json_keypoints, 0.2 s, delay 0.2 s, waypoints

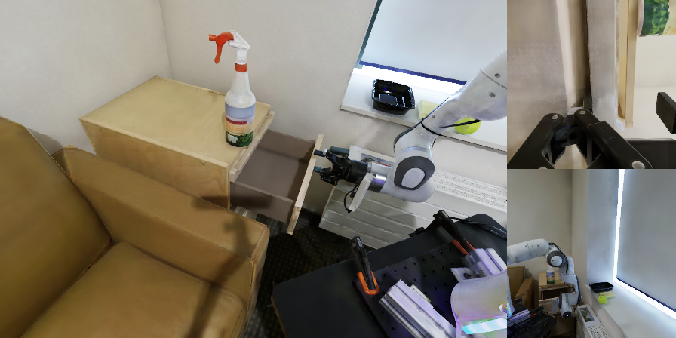R 539 -6 -54, 66 75 -3, 4 0 100, 64. Camera 36 425 482, 67 -28 -69, -33 -94 7
{"arm": {"points": [460.0, -96.7, -51.0, 537.0, -6.4, -96.5, 540.7, -6.4, -12.5]}}

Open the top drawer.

{"arm": {"points": [449.2, -110.3, -50.6, 526.8, -19.0, -94.0, 527.4, -19.1, -8.0]}}
